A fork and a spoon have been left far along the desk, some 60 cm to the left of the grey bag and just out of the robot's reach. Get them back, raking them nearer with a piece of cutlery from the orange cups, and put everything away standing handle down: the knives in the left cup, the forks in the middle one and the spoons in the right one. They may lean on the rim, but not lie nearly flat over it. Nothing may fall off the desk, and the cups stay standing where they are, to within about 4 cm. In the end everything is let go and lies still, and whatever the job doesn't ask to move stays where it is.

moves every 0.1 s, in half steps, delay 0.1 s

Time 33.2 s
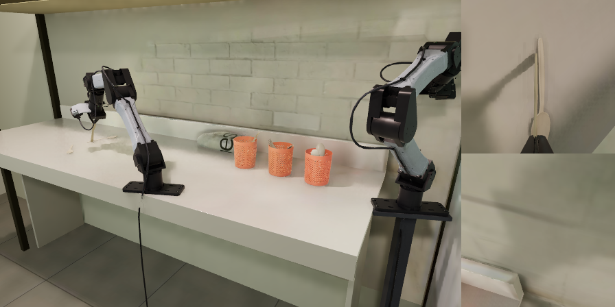C520 R653546512515553583598501481098 L341593622463580548452439564001

L478514556511500506500
L485516565515502508500
L492518572519502511500
L509524580520506513500
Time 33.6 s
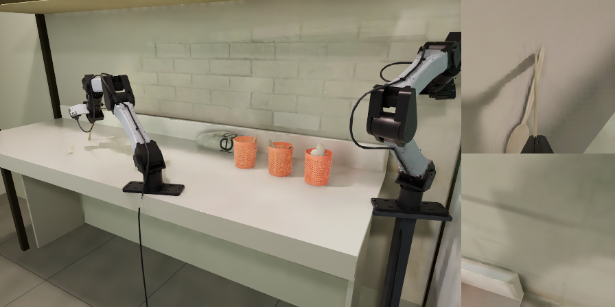C520 R653546512515553583598501481098 L336595629460575552455434560001

L527530582522510513500
L541524588521512511500
L542516592519512509500
L555512586515514506500
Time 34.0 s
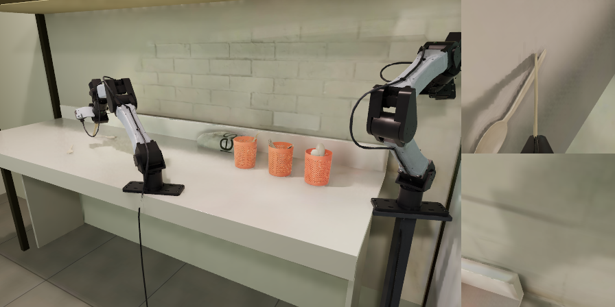C520 R653546512515553583598501481098 L338598640457567561463426556001

L566510577512514504500
L570492552508514501500
L568476537508512499500
L558446506506508499500
